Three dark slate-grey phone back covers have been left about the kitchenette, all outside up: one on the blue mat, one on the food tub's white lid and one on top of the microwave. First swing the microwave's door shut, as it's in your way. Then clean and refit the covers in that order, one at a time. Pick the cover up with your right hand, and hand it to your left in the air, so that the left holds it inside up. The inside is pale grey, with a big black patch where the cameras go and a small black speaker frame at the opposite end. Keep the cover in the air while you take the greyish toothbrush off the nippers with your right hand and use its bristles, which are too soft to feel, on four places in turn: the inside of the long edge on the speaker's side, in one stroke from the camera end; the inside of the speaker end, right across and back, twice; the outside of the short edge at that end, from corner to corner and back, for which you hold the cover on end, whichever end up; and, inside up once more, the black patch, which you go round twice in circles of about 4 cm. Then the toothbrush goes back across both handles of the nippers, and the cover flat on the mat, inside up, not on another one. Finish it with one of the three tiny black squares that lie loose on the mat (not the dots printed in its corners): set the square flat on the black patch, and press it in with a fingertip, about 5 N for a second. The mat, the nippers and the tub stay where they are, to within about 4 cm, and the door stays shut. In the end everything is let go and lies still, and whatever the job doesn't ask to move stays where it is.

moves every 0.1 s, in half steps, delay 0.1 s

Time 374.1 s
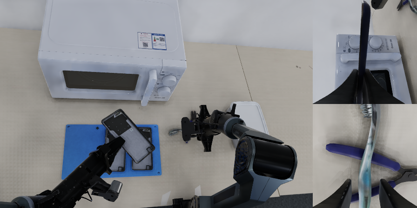C562 R587714332505598520490480598032 L514667305564515576489599489006

R498522500
R498516500
R496512498
R496508498
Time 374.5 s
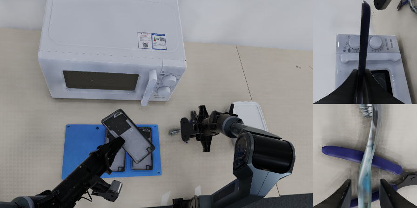C562 R587716333506598520490480598032 L514667305564515576489599489006

R496506496
R496506496
R498506496
R498504498
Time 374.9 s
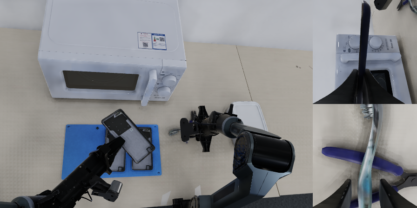C562 R587716332506598521490480597032 L514667305564515576489599489006

hold
hold
hold
hold
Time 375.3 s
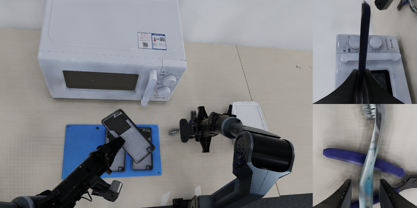C562 R587717332506598521489480597032 L514667305564515576489599489006

R500500500502500500469
R500500500502500500469
R500500500500500500484
R500500500500500500485
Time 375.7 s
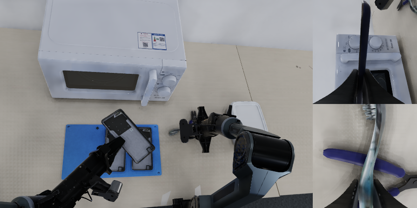C562 R587717332506598521489479597016 L514667305564515576489599489006

R500500500500500500486
R500500500500500500486
R500498500
R500496500
R498478500
R494462499
R479430494504498502490
R465406492508498505490
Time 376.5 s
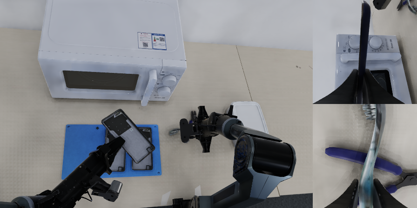C562 R586714332506597522489479597016 L514667305564515576489599489006

R445390488511496509490
R431386483513496511490
R422386478514496516490
R420386476514496518490
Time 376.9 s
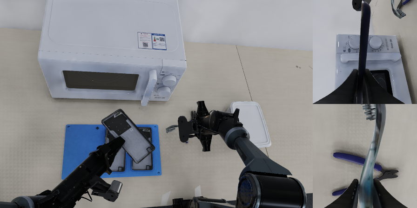C562 R577697329502596528485473595016 L514667305564515576489599489006

R420386474516496518490
R420384474516496520490
R420386472516494520490
R421388468516494522490
